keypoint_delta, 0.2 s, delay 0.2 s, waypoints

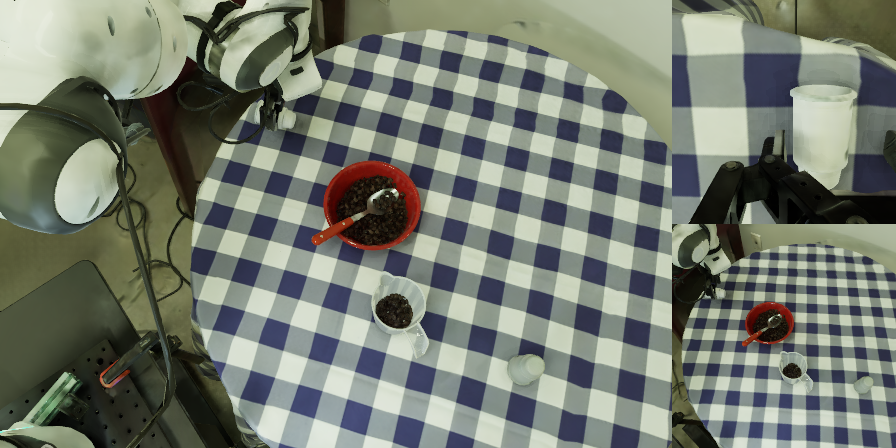R -107 902 570, -12 99 2, 28 1 96, 74. Camera 928, 0 93 36, 100 0 0

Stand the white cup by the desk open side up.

R470497498552501480556501488
